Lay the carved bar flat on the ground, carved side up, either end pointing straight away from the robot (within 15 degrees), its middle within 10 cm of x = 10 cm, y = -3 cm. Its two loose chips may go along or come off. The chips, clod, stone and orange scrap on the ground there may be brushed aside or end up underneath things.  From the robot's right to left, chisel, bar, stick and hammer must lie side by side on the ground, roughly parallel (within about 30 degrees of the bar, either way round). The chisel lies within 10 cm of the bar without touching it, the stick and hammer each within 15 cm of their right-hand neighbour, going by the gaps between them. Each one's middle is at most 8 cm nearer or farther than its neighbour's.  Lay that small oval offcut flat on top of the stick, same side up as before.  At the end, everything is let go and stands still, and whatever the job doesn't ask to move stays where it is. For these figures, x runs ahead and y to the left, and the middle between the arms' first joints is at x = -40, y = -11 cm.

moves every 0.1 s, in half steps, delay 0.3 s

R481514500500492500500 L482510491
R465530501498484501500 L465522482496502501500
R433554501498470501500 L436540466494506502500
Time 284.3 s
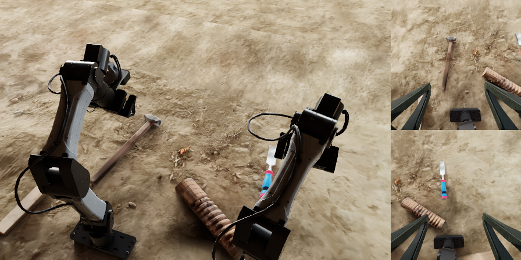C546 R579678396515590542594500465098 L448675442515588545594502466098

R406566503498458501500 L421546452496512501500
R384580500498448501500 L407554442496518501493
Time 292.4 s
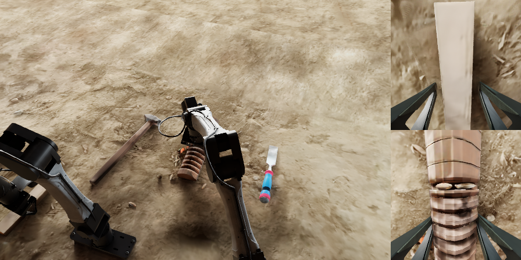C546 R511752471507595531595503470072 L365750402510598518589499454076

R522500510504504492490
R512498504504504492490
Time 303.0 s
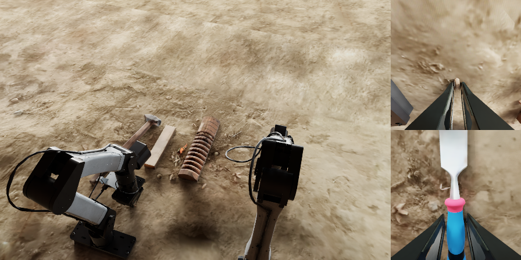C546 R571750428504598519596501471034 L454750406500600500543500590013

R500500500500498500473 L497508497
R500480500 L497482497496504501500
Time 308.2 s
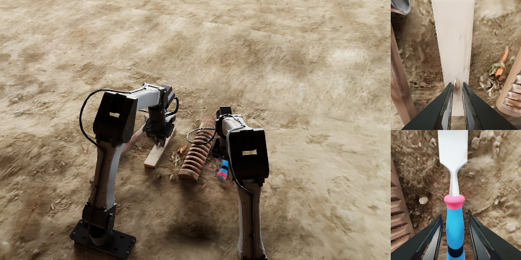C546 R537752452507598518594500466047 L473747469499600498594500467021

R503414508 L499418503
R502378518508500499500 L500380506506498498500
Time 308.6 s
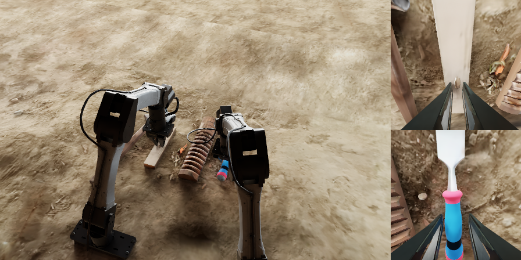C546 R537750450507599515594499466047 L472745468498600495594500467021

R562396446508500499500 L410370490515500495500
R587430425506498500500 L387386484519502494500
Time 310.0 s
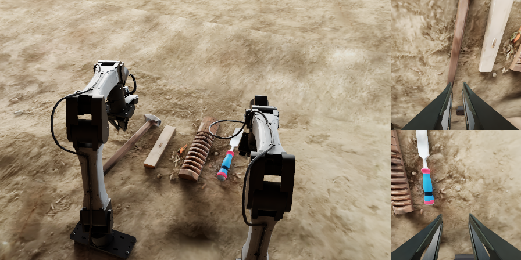C546 R556718428507598521594501466047 L441720464499600496595500469021

R502508499 L503494495
R501506502
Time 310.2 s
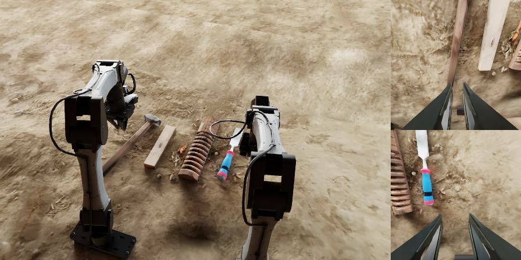C546 R557718428507598521594501466047 L441718463499600498595500468021

R501506502
R501506502
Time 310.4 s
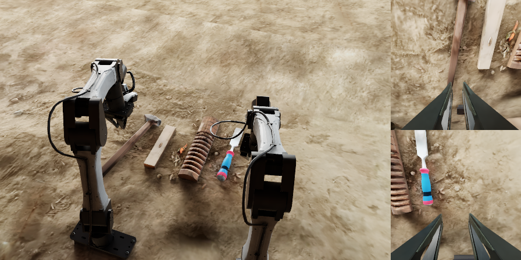C546 R557719428507598521594501467047 L441716462499600499595501468021

R501506502
R500506500
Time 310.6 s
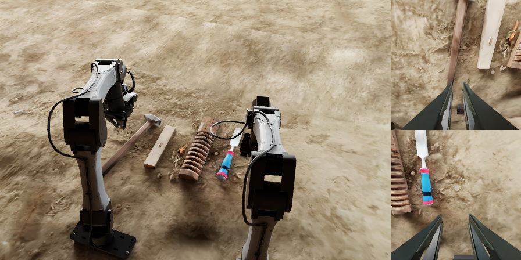C546 R557719428507598521594501467047 L440716462499600499595501468021

R500504500
hold
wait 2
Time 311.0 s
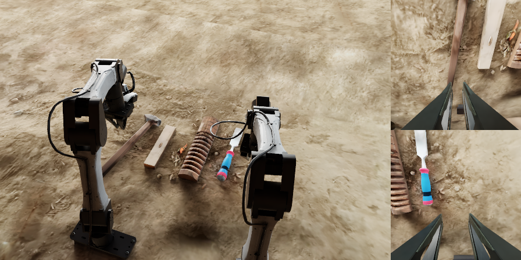C546 R557719428507598521594501467047 L440716462499600499595501468021

hold
hold
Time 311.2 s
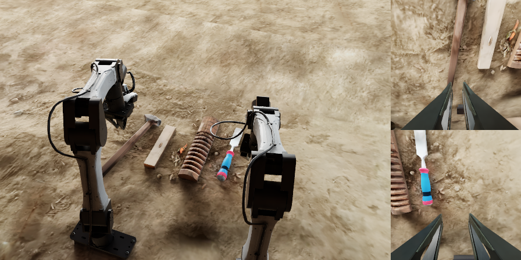C546 R557719428507598520594501467047 L440716462499600499595501468021

hold
hold
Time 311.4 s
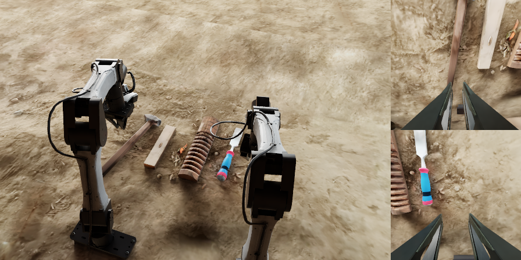C546 R557719428507598520594500467047 L441716462499600499595501468021

hold
hold
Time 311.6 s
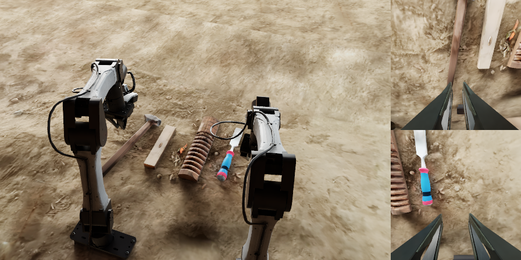C546 R557719428507598520594500467047 L441716462499600499595501468021

hold
hold
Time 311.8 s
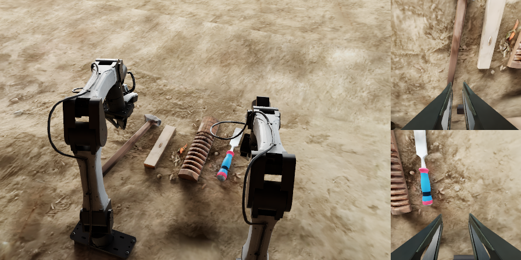C546 R557719428507598520594500467047 L441716462499600499595501468021

hold
hold
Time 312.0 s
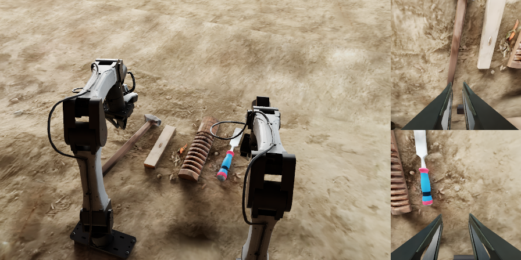C546 R557719428507598520594500467047 L441716462499600499595501468021

hold
hold
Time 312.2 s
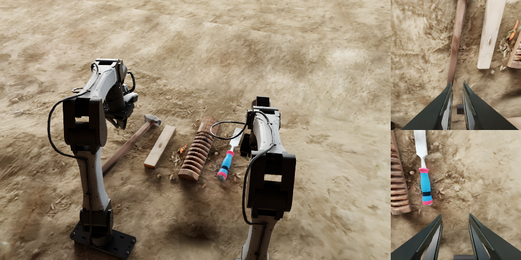C546 R557719428507598520594500467047 L441716462499600499595501468021

hold
hold
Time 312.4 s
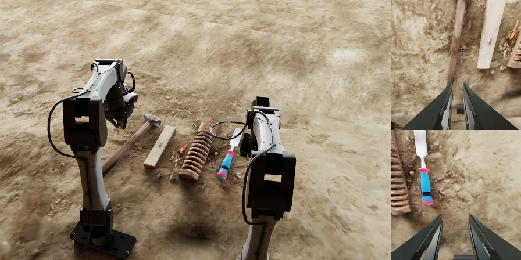C546 R557719428507598520594500467047 L441716462499600499595501468021

done
